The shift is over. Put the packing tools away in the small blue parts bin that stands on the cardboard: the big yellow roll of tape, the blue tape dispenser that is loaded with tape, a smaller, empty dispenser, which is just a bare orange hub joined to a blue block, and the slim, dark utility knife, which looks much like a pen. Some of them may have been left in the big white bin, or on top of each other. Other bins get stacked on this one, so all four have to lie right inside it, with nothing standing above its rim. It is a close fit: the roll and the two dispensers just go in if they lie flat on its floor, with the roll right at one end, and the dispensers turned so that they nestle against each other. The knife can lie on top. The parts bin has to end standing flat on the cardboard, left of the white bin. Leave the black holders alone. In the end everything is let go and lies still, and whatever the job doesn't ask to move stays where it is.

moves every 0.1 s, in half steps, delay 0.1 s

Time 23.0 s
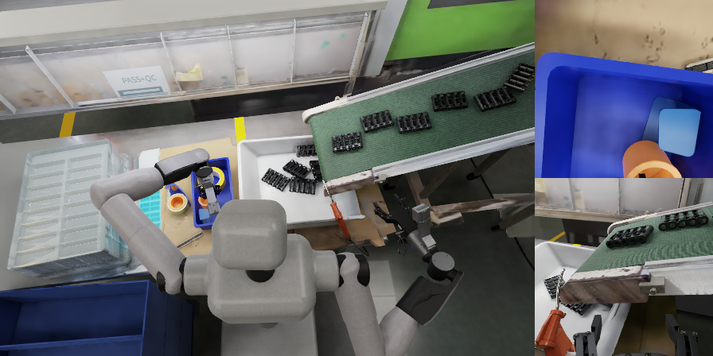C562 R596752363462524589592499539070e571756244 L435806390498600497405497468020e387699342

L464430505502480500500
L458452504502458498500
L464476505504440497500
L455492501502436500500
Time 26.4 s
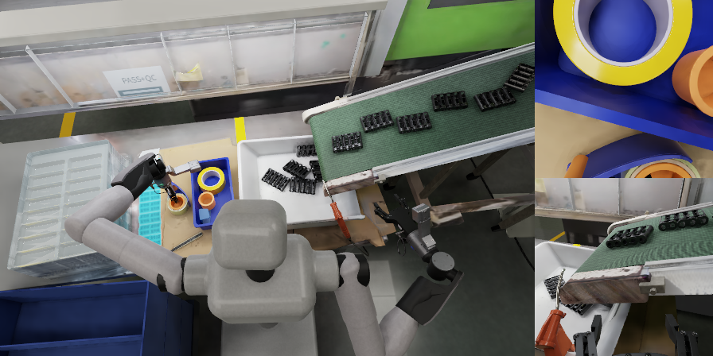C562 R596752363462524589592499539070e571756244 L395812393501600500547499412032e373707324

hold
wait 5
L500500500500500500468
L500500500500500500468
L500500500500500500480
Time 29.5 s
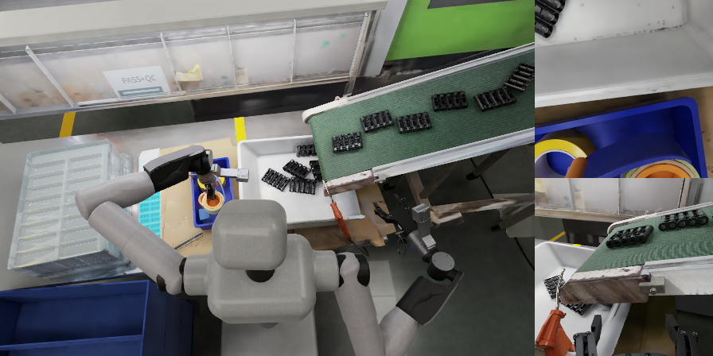C562 R596752363462524589592499539070e571756244 L443788384501600501498501400020e381696335

L518502496
L506500499
hold
hold
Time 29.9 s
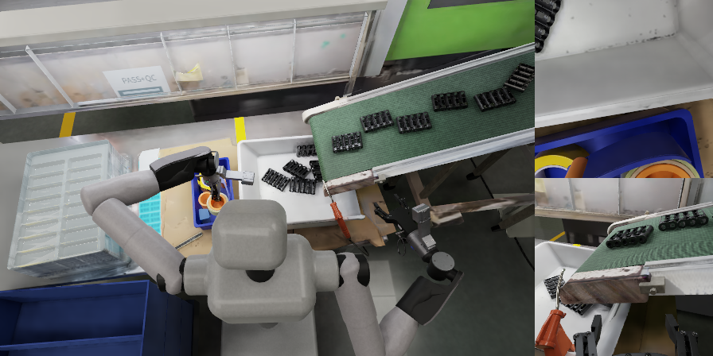C562 R596752363462524589592499539070e571756244 L446789383501600500495500400020e383697338

L500518500502502500490
L498538498
L496554493
L494562493
L495562495
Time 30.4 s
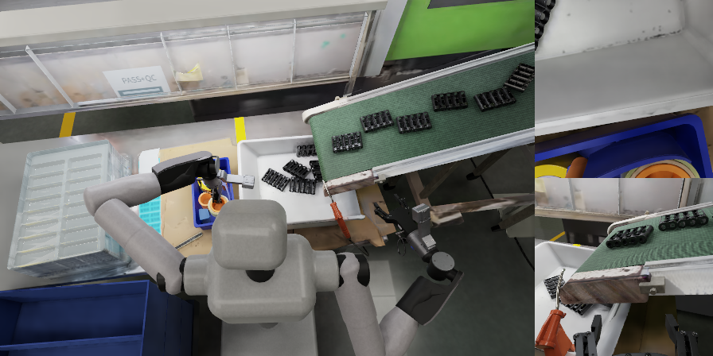C562 R596752363462524589592499539070e571756244 L446796384501600502494502400020e384700339

L494562493
L495552495
L495544495
L497530496
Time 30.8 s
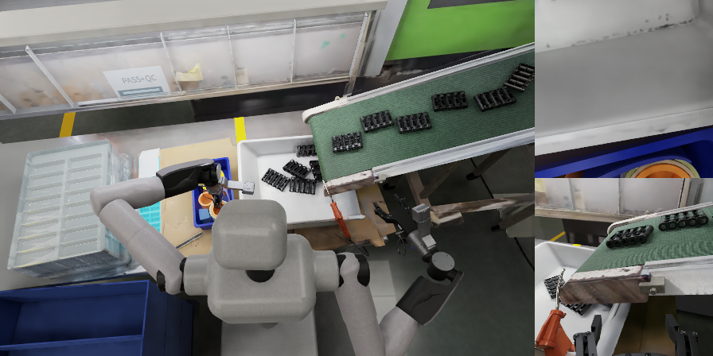C562 R596752363462524589592499539070e571756244 L446807383501600501494501400020e384705340

L497522496
L498510498
L498504498
hold
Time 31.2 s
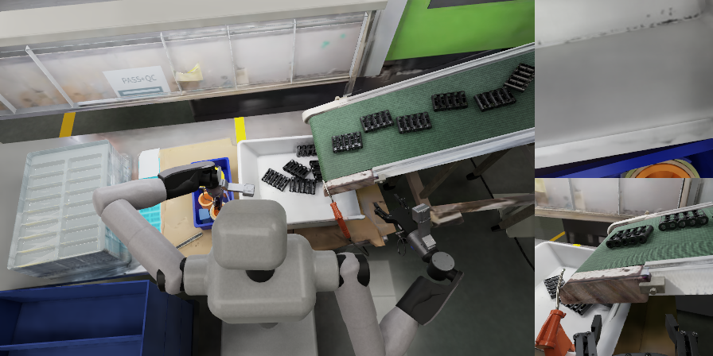C562 R596752363462524589592499539070e571756244 L445810383501600501494501400020e385707341

hold
L498500500500500502514
L498500500500500502510
L500500500498500500508
hold
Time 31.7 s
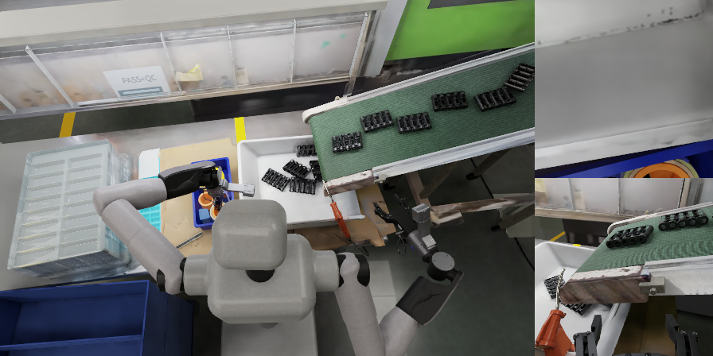C562 R596752363462524589592499539070e571756244 L445811383501600501494501400030e385707341

hold
hold
L500476498
L500450498
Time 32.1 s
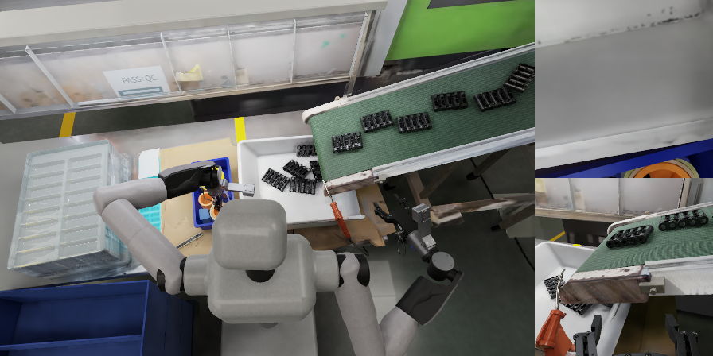C562 R596752363462524589592499539070e571756244 L445810383501600500494500400030e385706340

L483416487502492500500
L466396474502486500500
L434420448500472498500
L409454424497462496500
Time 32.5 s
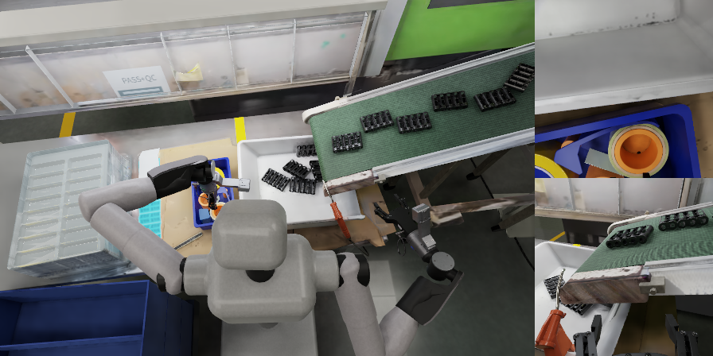C562 R596752363462524589592499539070e571756244 L440794378500600500502500400030e379701332

L397488406493458497500
L398504408495458497500
L404528409495458497500
L411546412495460497500
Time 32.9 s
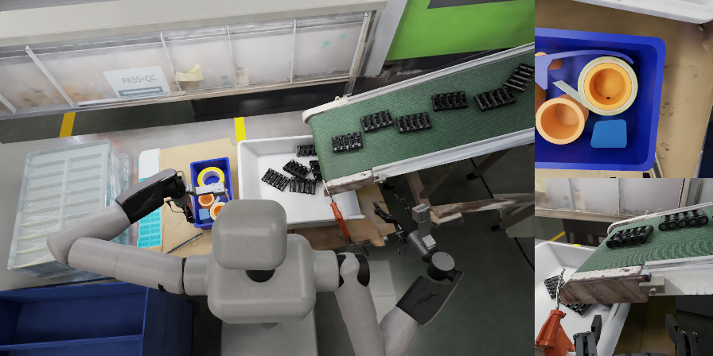C562 R596752363462524589592499539070e571756244 L417793359502600497534497406030e367705302

L430548424495466497500
L442542436495472497500
L460530455495482497500
L475522468495486497500e505500464
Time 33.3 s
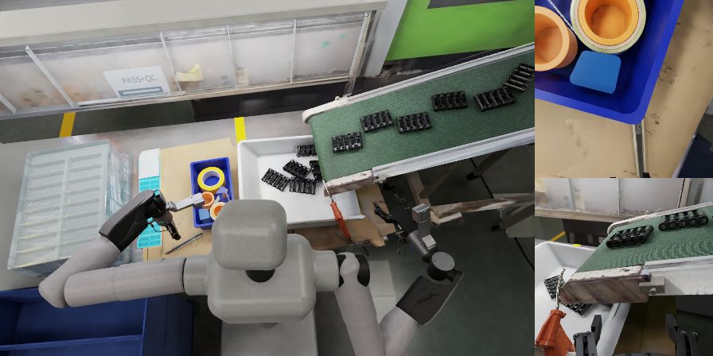C562 R596752363462524589592499539070e571756244 L404801346504600495551494414030e366712283

L485510487498494500500e501492485
L493504493
hold
hold
